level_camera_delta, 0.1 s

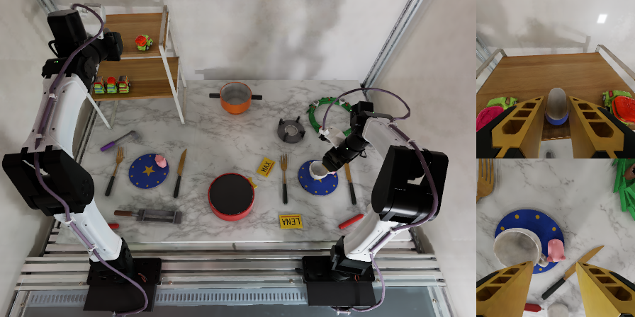R 335 777 445, -9 99 13, 78 -1 63, 55. L -355 482 669, 1 34 94, 100 0 -1, 27. Camera 850, 1 86 50, 100 -1 0

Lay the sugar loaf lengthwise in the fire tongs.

R500500500500500500501 L500495497500500500494
